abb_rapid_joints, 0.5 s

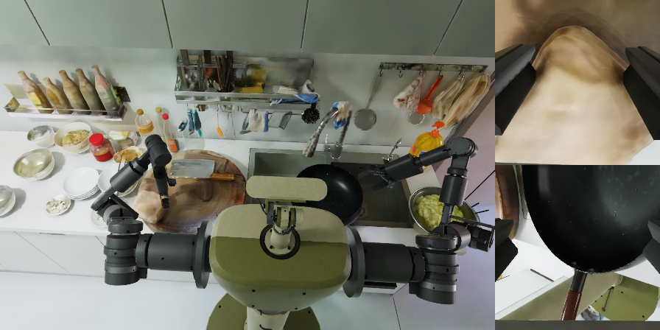R joints -56 46 102 -90 88 123 25, 419 -368 415, 7 66 -75, -5 -75 -66, 78. L joints -126 -58 130 -118 -53 125 12, 370 447 306, -5 10 -99, -93 -37 1, 55. Camera -300 51 1392, 63 4 -78, 6 -100 -1
T_ROB_R: MoveAbsJ [-56.5,46.5,102.0,-90.1,88.0,122.9,25.1], vmax, fine, tool0;
T_ROB_R: g_MoveTo 77.6;
T_ROB_L: MoveAbsJ [-126.1,-58.0,129.7,-118.2,-53.2,125.0,12.2], vmax, fine, tool0;
T_ROB_L: g_MoveTo 55.4;

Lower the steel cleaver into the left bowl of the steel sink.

T_ROB_L: MoveAbsJ [-138.2,-68.3,134.5,-111.4,-55.7,129.5,-16.1], vmax, fine, tool0;
T_ROB_L: g_MoveTo 54.7;
